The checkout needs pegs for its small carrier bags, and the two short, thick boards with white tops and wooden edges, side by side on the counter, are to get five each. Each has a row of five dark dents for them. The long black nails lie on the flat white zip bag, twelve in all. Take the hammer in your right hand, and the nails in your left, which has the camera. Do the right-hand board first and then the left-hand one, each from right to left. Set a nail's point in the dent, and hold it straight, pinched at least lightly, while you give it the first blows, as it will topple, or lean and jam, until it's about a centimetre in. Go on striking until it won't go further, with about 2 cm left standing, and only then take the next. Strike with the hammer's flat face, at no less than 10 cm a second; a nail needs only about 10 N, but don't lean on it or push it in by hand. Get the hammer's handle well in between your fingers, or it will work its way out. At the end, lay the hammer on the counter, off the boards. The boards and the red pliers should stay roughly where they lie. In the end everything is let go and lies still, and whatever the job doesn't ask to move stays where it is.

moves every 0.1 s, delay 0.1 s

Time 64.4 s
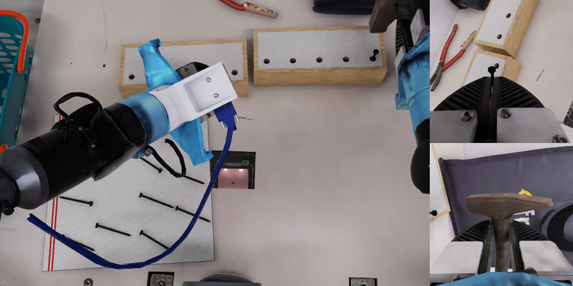C568 R553638352504520598508402519019 L489654334547564561541546421001

L572480515492498460499
L567483514491499463499
L561486514490499466499
L546489512494500475499
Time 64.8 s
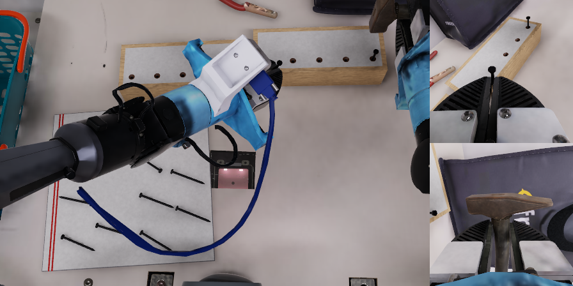C568 R553638352504520598508402519019 L510654338566549557558515420001

L535491510497501484499
L523489507500502491499
L515486505501501494499
L510484504503501495499
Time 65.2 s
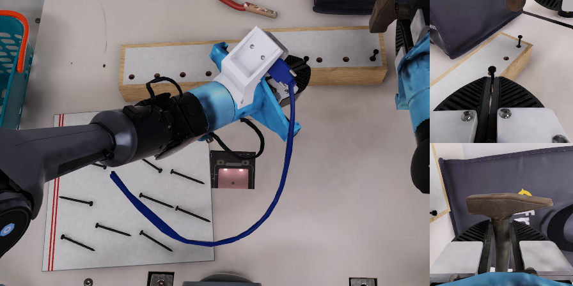C568 R553638352504520598508402519019 L518657340572544554559501420001

L509484503503501496499
L509484503503501496499
L508484503503501496499
L507487502503501497499
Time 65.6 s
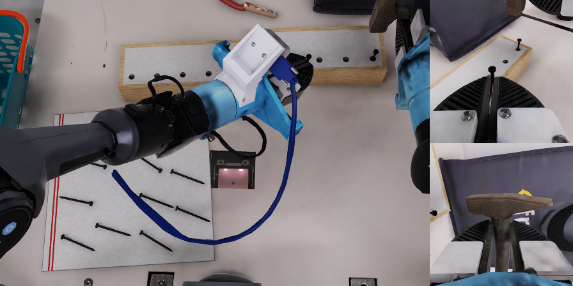C568 R553638352504520598508402519019 L519656340573542554559500419001

L504491501502501498499
L502495500
L501497501
L500498501
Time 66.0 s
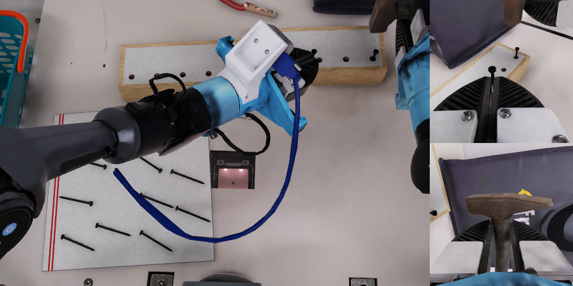C568 R553638352504520598508402519019 L521653341574540554559501419001

L500498500
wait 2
R500498500 L506499503
R499496500501499500490 L513499506
R498493500501497500490 L524501511
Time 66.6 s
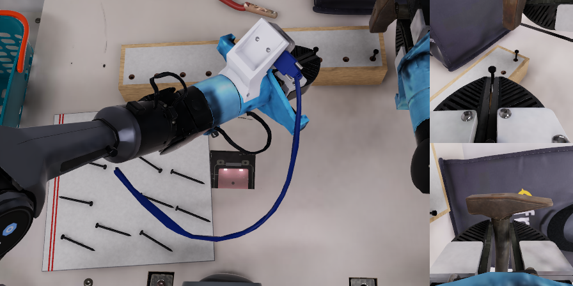C568 R553638352504520598508402519019 L522652341575539554558501419001

R497490500502496500490 L530508515
R493488500502495500490 L528513515
R489489499502494500490 L524514513
R484491500501493500490 L515514509
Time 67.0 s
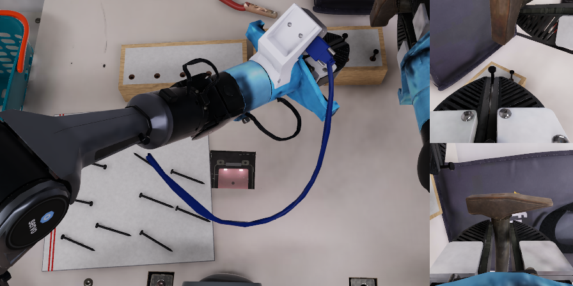C568 R552635353501517599507402517019 L531651345576537554557501418001

R481493500501493500490 L508514506499499502499
R480495500501493500490 L502514503
R479497500501494500490 L500513502
R481499500501495500490 L500511501
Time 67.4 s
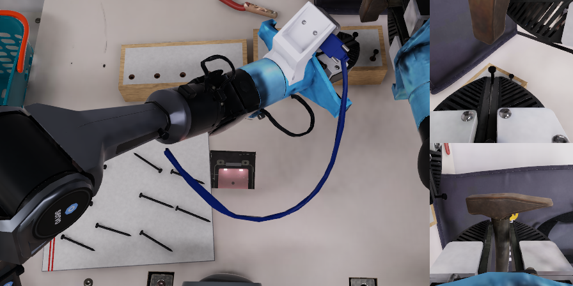C568 R547632353494514599505401514019 L536654347575538554558501419001

R484501500501496500490 L500510500
R491502500 L500510500
R495501500 L500510500
R497500500 L500509499
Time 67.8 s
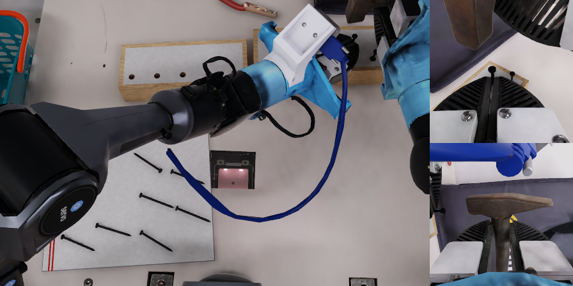C568 R543632353490513599505401514019 L536655347575538554558501419001

R497501500 L499508499
R497501500 L499508499
R497501500 L499508499
L499508499
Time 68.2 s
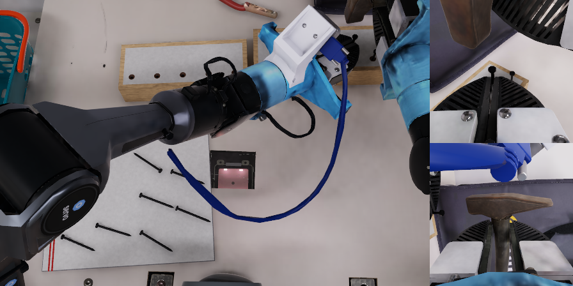C568 R543632353490513599505401513019 L536656348575538554558501419001

L499507499
L499505499
L499503499
hold
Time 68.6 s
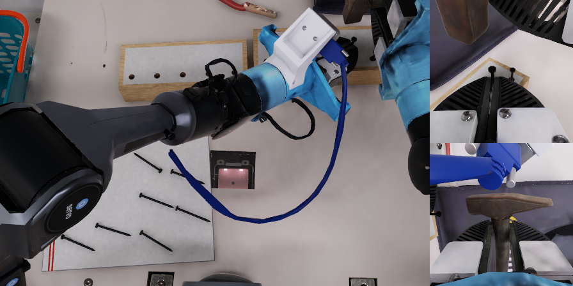C568 R542632353489513599505401514019 L536657347575539554558501419001

hold
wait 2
R501500500499500502490 L500501500
R502500500498500504490 L499502500
R502501500498500503490 L499502500
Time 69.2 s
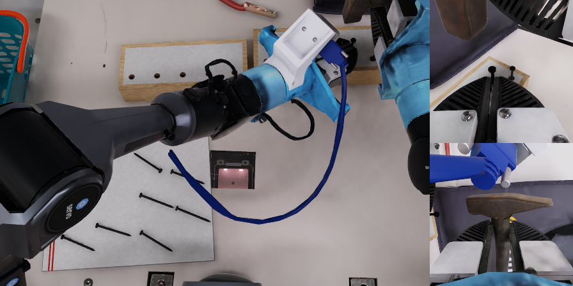C568 R542632353489513599505401513019 L536658347575539554558501419001

hold
R506544492492500499490
R511587484486501498490 L500501501
R505537492493500499490
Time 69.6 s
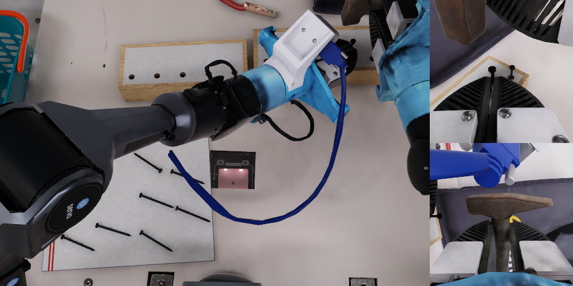C568 R542637353489515598508402516019 L536658347575539554558501419001

R498466502503499501490
R496456504504498498490 L500497501
R499467504505499499490 L500498501
R507533493495501498490 L501499501
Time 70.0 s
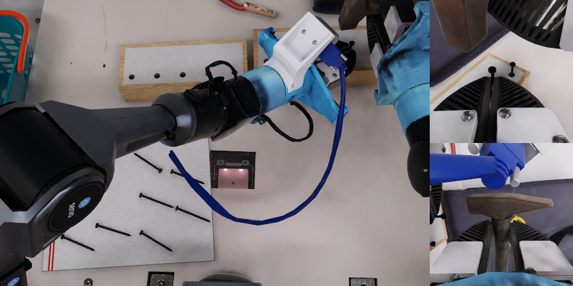C568 R541633353488514598509401515020 L535659347574540554558502419001

R514592483484503497490 L501501501
R507541491491501498490
R498467502502499500490
R495455505504498498490 L501497501
